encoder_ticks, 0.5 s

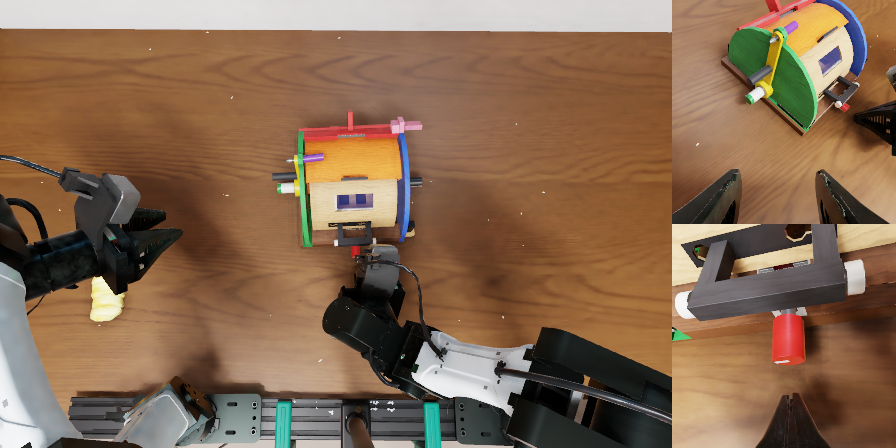R joints 65 97 27 19 36 54, 231 -1 27, 75 21 -62, 5 -96 -26, 0. L joints 36 74 62 -80 58 77, 244 257 234, 51 -67 -54, -69 -69 21, 36. Camera 63 34 786, 32 0 -95, 1 -100 0
2790,3150,2360,2265,2457,2667,0,2456,2889,2758,1137,2707,2923,36

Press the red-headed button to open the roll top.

2773,3154,2367,2270,2444,2652,0,2456,2888,2754,1138,2710,2923,36
